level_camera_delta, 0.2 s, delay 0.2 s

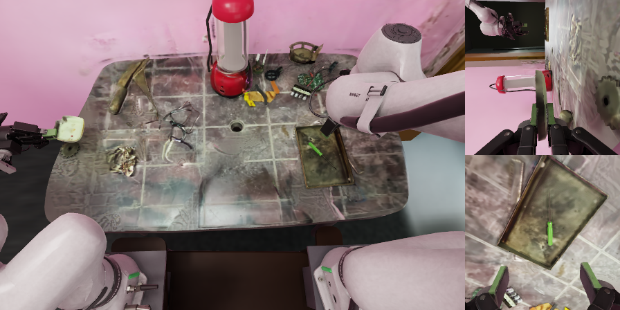R 301 698 407, 0 100 0, -78 0 -62, 91. L -578 758 421, 99 5 11, -4 100 -2, 14. Camera 849, -1 91 42, 100 1 0

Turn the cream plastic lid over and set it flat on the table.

R500500500500500500501 L578508495497536531486
